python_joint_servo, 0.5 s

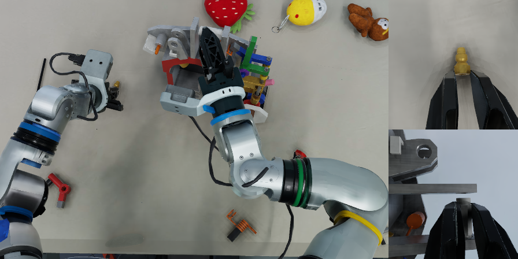R joints -77 -49 72 -31 -15 67 -5, 392 -60 247, 95 27 14, -16 4 99, 14. L joints -60 45 -32 30 -58 61 8, 422 140 17, 54 -16 -83, -26 -97 1, 14. Camera 80 -42 663, 36 0 -93, 0 -100 0
right.servo_j([-1.336, -0.851, 1.260, -0.549, -0.269, 1.167, -0.086])
right.gripper.move(0.014)
left.servo_j([-1.039, 0.790, -0.553, 0.521, -1.018, 1.068, 0.138])
left.gripper.move(0.014)

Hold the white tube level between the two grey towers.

right.servo_j([-1.335, -0.856, 1.261, -0.544, -0.270, 1.163, -0.088])
right.gripper.move(0.000)
left.servo_j([-1.055, 0.837, -0.493, 0.404, -1.087, 1.185, 0.207])
left.gripper.move(0.000)
